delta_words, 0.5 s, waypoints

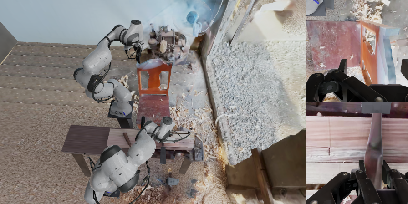R 87 1280 406, -3 100 -1, -100 -3 2, 31. L -118 951 988, -1 100 3, 7 -3 100, 88. Camera 1391, 0 86 51, 100 0 0

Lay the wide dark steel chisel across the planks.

R right 1 away 3 tipaway 1 tipright 1 open 27 L right 0 open 1
